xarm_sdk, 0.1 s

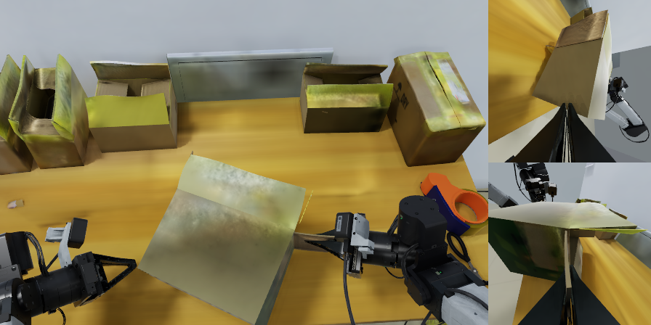R 212 -115 178, 29 92 -26, 95 -25 18, 2. L 183 212 179, 42 -79 -45, -4 -51 86, 5. Camera -48 22 880, 52 -3 -85, -5 -100 0
right.set_servo_cartesian([212.4, -115.2, 177.9, 146.2, -71.4, 107.9])
right.set_gripper_position(18)
left.set_servo_cartesian([182.6, 212.3, 179.0, 117.3, -14.0, 20.5])
left.set_gripper_position(45)

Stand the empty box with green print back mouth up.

right.set_servo_cartesian([181.7, -107.2, 173.9, 161.0, -78.0, 103.4])
right.set_gripper_position(0)
left.set_servo_cartesian([174.2, 199.5, 177.0, 115.1, -9.7, 21.8])
left.set_gripper_position(41)
